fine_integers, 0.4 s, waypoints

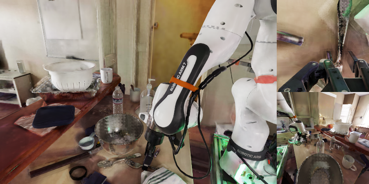R 357 188 17, 14 22 -97, -24 95 18, 34. Camera 211 644 528, 35 -86 -38, -92 -39 3
35736,18768,1694,-3374,29390,3018,3398

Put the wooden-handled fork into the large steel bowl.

35571,18825,390,-3418,29491,2964,3356
